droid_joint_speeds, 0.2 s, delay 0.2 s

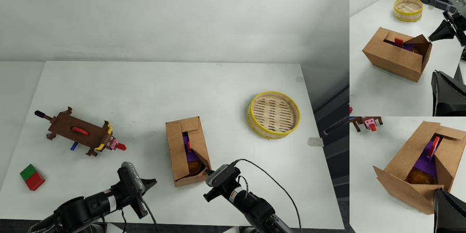R joints 39 51 -28 3 21 -3, 207 -125 175, 59 50 -63, 64 -76 0, 0. L joints -59 52 -53 2 43 -2, 154 58 280, 41 -68 -61, -85 -53 2, 0. Camera 62 -21 943, 42 2 -91, 2 -100 -2

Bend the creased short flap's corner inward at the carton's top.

[0.11, 0.13, 0.08, 0.18, -0.24, -0.20, 1.00, 0.01, 0.00, 0.00, -0.03, 0.00, 0.02, 1.00]
